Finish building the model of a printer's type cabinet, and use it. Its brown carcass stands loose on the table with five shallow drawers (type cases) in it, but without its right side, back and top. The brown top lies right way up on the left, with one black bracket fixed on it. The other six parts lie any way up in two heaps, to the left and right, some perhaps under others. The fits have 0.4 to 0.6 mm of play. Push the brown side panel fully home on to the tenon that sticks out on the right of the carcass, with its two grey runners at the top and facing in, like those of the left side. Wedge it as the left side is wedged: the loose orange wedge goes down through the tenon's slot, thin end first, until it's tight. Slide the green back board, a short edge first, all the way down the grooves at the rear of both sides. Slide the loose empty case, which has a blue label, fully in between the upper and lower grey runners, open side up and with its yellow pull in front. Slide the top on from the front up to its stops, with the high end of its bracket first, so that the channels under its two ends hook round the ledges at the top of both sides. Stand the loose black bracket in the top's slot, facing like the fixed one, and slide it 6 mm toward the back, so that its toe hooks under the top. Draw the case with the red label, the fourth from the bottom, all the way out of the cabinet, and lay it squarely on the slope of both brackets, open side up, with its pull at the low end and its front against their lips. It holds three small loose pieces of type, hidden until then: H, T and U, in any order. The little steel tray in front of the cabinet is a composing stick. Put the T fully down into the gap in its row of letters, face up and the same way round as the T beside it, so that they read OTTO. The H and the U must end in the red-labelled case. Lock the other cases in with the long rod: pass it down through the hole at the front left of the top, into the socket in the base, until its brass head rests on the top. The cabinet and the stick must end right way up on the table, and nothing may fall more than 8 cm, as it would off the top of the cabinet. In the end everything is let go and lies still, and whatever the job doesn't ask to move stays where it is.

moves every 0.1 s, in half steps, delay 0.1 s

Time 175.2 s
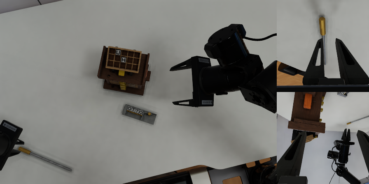C578 R519670286433574504505510401076 L422697251514599496542498591021

L485502496496490499500
L485502496497490497500
L490500497499494498500
L496498501
L499498502
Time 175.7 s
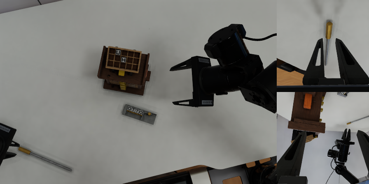C578 R519670286433574504505510401076 L419697249516598493536501593021

L499496504
L499496504
L499498504
L499498502
hold
L500514500
L502528499501498502500
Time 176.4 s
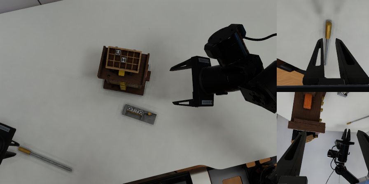C578 R519670286433574504505510401076 L419697250516598494536500593021

L505532495
L506526493
L505520495
L505518497
L505518497
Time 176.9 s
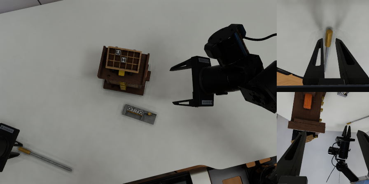C578 R519670286433574504505510401076 L419703250516599495534499594021

L505520497
L505520495
L505516495
L503510497
L502504499
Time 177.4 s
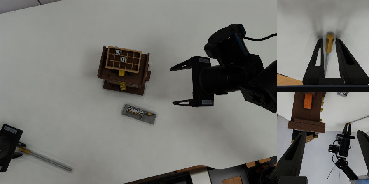C578 R519670286433574504505510401076 L420706249516599495534499594021

L502502499499500502479
L502502499499500502479
L501502496500502500490
L501502498500500500490
L501502498498500499490
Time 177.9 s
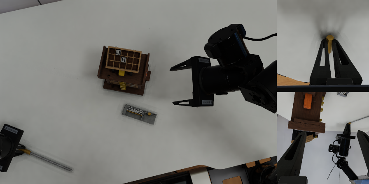C578 R519670286433574504505510401076 L420706250516599495534499594010

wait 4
L498490499
L498478499
L496470501
L495468505
L504470509511504505490
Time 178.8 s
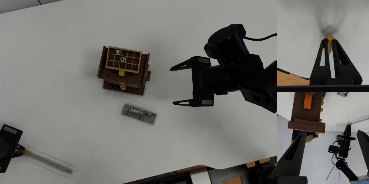C578 R519670286433574504505510401076 L420704249516598492535501594010

L511470513517510506490
L525458523526518511490
L536448530529522514490
L542442529535522515490
L542442528536522513490
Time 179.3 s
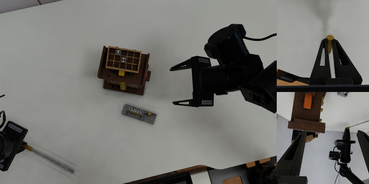C578 R519670286433574504505510401076 L425697253509599505545491589010

L542438529536522513490
L542438529535524515490
L543438532536526513490
L545436534536526511490
L545436532536526513490
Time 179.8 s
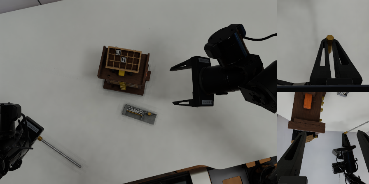C578 R519670286433574504505510401076 L434686260501596529563477574010

L545436532536526513490
L545438532534524513490
L545438532532524512490
L548438531532524512490
L546436530534524511490
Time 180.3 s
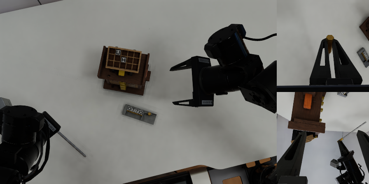C578 R519670286433574504505510401076 L444674268497585552579470553010

L546438530535526509490
L544438530533526509490
L544440530532524510490
L544438530534524513490
L544440528532524510490
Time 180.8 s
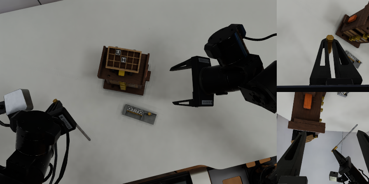C578 R519670286433574504505510401076 L455662276502569572592470526010

L543444526531522508490
L542448528530522510490
L542448529530522510490
L544450528530522512490
L544450528530522512490
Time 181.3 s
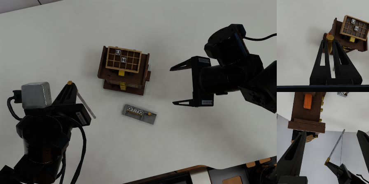C578 R519670286433574504505510401076 L465649283513549586597476499010

L546452530528522511490
L545450532529522509490
L544456530529524509490
L542458528530522510490
L531470523527518509490
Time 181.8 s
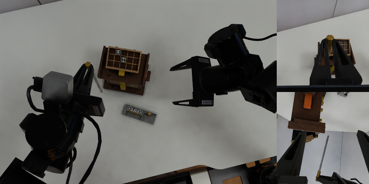C578 R519670286433574504505510401076 L476637290526528592597490476010

L524482519519516507490
L514488516513512505490
L507490512509506504490
L502500507506502502490
L501506502
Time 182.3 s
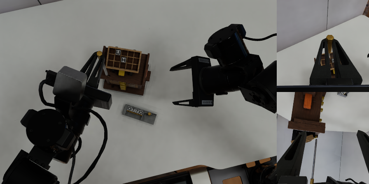C578 R519670286433574504505510401076 L481634294535517592594499465010

L500512500
L500510500
L498506499
hold
L498496499
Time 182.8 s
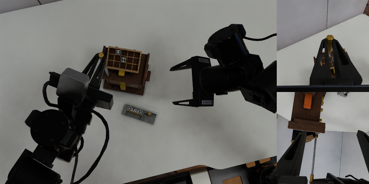C578 R519670286433574504505510401076 L481637294535517592594499465010

L498492499
L498492499
L498492499
L498494499
L498494499
L500494500
L500496500
hold
L502498501500500500508
L504496501499498498500
L502500501
L500506500
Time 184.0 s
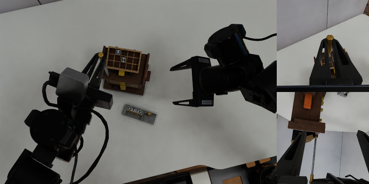C578 R519670286433574504505510401076 L481637294535517592594499465011

L500508500
L499508498
L499506498
L497506497
L501508496
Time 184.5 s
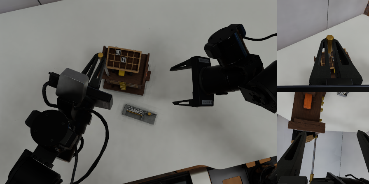C578 R519670286433574504505510401076 L481638294534517592594499465011

L505508495
L503508497
L499508498
L498512499
L499514502
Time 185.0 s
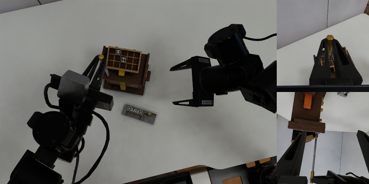C578 R519670286433574504505510401076 L481639294534517592594499465011

L501512502
L502514501
L501516502
L501516502
L502516501
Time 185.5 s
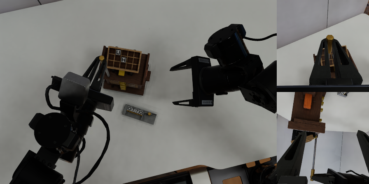C578 R519670286433574504505510401076 L481641294534516593594499465011

L502518501
L500518500
L500520500
L500520500
L502520501
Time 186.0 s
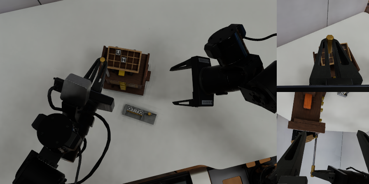C578 R519670286433574504505510401076 L481644294534516593594499465011

L502520501
L500520500
L500520500
L500520500
L500520500
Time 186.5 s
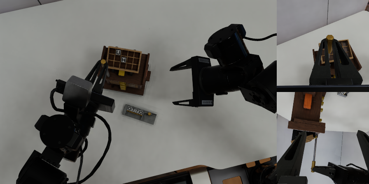C578 R519670286433574504505510401076 L481648294534516593594499465011

L500520500
L500520500
L500520500
L500520500
L502520501
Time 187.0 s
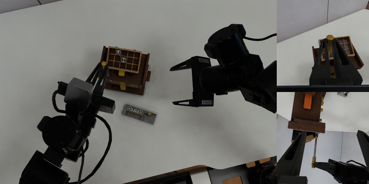C578 R519670286433574504505510401076 L481651294534516593594499465011

L500522500
L500520500
L500522500
L500520500
L500520500
